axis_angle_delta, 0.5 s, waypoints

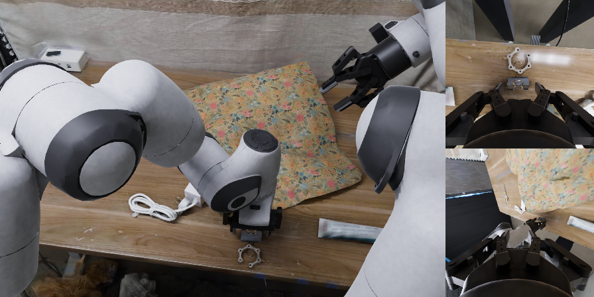R 547 -242 353, -28 74 -61, -14 -66 -73, 45. L 393 -93 27, -1 1 -100, -5 100 1, 72. Camera -157 -96 953, 66 9 -75, 13 -99 0

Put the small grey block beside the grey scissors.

right rotation: -0.60 0.68 -0.43 0.1; gripper: 4.5
left position: 0.1 -0.1 -0.9; rotation: -0.79 -0.60 0.08 1.1; gripper: 7.2
